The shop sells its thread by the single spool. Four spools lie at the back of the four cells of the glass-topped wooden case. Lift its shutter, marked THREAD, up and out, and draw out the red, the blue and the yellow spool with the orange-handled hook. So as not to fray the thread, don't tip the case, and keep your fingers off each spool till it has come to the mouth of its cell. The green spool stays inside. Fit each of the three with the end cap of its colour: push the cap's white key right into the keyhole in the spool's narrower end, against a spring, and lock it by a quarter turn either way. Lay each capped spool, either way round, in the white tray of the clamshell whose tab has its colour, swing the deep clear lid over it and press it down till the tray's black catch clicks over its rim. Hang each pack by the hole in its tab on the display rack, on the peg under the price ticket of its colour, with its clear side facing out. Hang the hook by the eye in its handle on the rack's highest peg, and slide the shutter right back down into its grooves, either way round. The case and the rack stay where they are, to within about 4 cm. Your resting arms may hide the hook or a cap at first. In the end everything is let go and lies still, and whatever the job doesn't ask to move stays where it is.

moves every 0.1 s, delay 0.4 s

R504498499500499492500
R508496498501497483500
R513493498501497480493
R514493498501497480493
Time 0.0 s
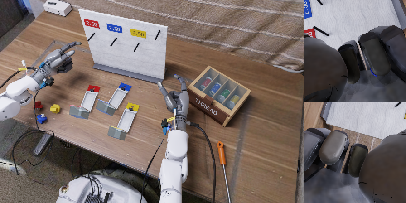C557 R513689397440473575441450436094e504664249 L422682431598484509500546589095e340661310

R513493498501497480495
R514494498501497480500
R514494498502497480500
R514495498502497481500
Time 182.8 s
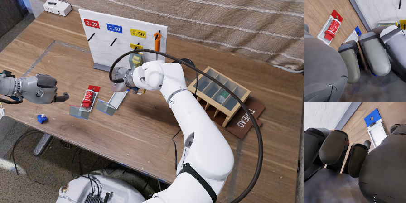C557 R477698394518590540592500460045e527619289 L410679376488564576599510508070e310637308

R538503492499506500500 L516523484506509497500
R525503494499504500500 L511518485502506498500
R524504495500504500500 L511521484502506497500
R530505494500505501500 L513524489506507495500
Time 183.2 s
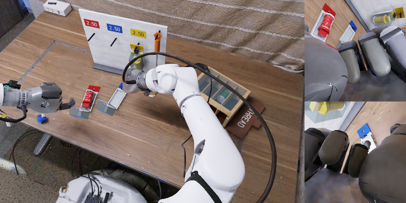C557 R488698393520590539589500455045e531618284 L415683374497556583600506500070e310641302

R538506492499506500500 L513533483504508496500
R527505495499504500500 L507526485501506498500
R525506495500504500500 L503513490
R530508494500505500500 L500505496
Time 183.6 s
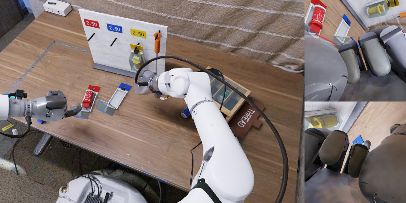C557 R499698391522590538586500449045e534617280 L421689371507547588600502491070e308642297

R538511492499506500500 L500502498
R525508494499504500500 L500502498
R524509495500504500500 L500502498
R528512494500504501500 L500502498
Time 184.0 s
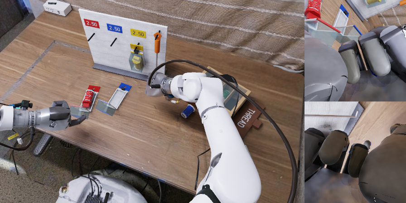C557 R511700389524590536583500444045e536617277 L424696368514544588599499485070e307642293

R535515492499506500500 L500501498
R524512494499504500500
R517511495499503500500
R516510495
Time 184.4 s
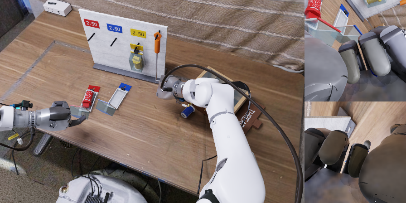C557 R522703388526590534579500439045e537617274 L424696368514545588599499484070e307642293

R515510495500502500500
R511509497
R509509496499502500500
R508507497
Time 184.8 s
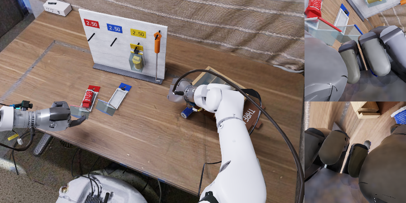C557 R532706386528590532576500435045e537618274 L424697368514545588599500484070e307642293

R505506498
R505506498500501501500
R506506498
R506506498
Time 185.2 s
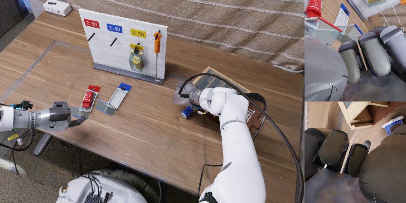C557 R537709385529590531574500433045e537618273 L424697368514545588599499484070e307642293

R503505498
R499503499
R498502500
R498502499
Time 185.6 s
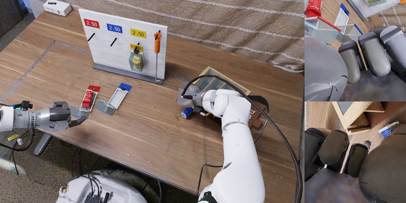C557 R540710385529591531573500432045e536619274 L424697368514545588599499484070e307642293

R498502499
R498502499
R499502499
hold
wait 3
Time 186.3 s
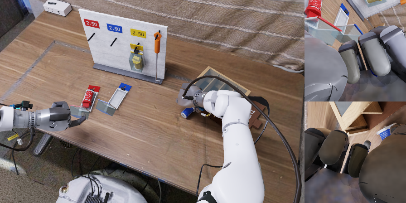C557 R540711384529591531573500432045e536619274 L424697368514545588599499484070e307642293

L501507504503501500500
L503513507505502500500
L502517506503502501500
L502513506
L501508508
L501506508
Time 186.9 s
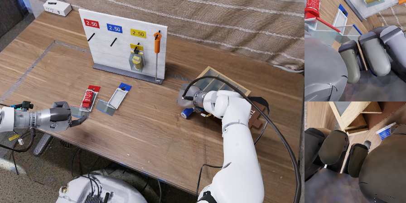C557 R540711384529591531573500432046e536619274 L424698368516542589599500483070e307643293

L501506507
L501506507
L500506507
L500504506
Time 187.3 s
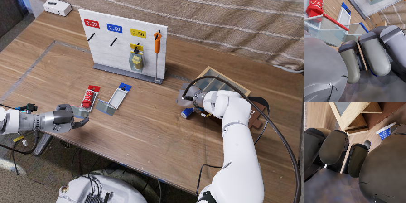C557 R540711384529591531573500432046e536619274 L425703370517541590598501482070e308644294

L500502504501500500460
L500500503501500500460
L500500503500500500460
L500500503500500500460
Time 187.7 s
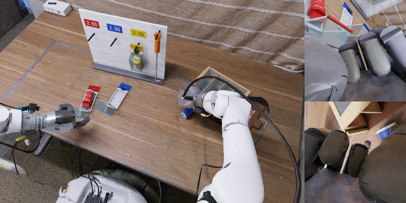C557 R540711384529591531573500432046e536619274 L425705372517541590598501482070e309646294

L500499503500500500460
hold
hold
hold
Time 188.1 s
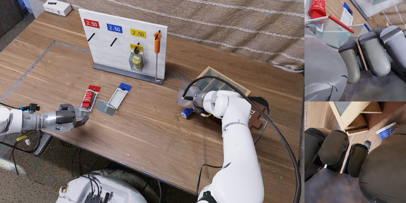C557 R540711384529591531573500432046e536619274 L425706372517541590598501481047e310646295

hold
L501497505493500501505
L502494510485500502500
L502493515482500504500
L502493516482500504500
L502494517482500504500
L502496518482500503500
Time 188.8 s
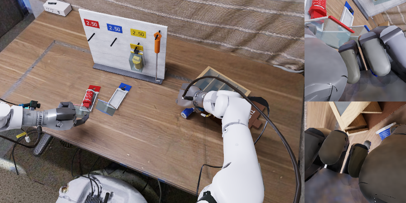C557 R540711384529591531573500432046e536619274 L426705373516548586598500481047e311646298

L502497518482500503500
L502499518482500504500
L503500517482500504500
L503502517482500504500e527475544
